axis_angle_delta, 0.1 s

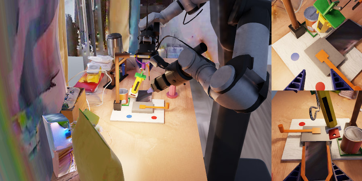R 347 -170 128, 0 93 -38, 100 0 0, 41. L 308 65 149, 56 -51 -65, -66 -75 1, 38. Camera 296 1116 759, 7 -86 -51, -100 -7 0

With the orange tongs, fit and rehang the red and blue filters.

right position: 0.0 0.0 0.0; rotation: 0.21 -0.49 -0.84 0.1; gripper: 3.8
left position: -2.2 2.2 0.8; rotation: 0.13 0.71 0.69 0.1
